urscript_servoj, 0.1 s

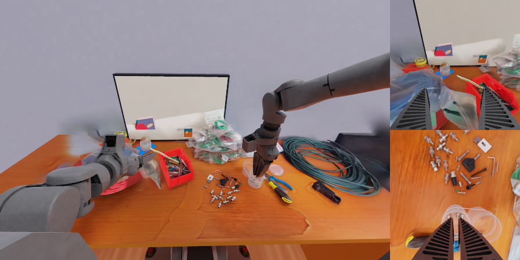R joints 29 -45 -137 -98 30 -25 56, 259 -258 59, 0 0 -100, 98 22 0, 11. L joints 104 1 -5 -160 -3 79 -3, 252 247 171, 88 -1 -48, 0 -100 1, 119. Base. Camera -240 24 575, 86 -1 -50, -1 -100 1
servoj([0.5008, -0.7919, -2.3877, -1.7044, 0.5212, -0.4322, 0.9742]) # right
rq_move(231) # right
servoj([1.8096, 0.0193, -0.0947, -2.7977, -0.0605, 1.3860, -0.0460]) # left
rq_move(2) # left
set_base([0.000, 0.000, 0.0000])

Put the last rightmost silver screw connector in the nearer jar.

servoj([0.4997, -0.7897, -2.3860, -1.7044, 0.5212, -0.4348, 0.9742]) # right
rq_move(227) # right
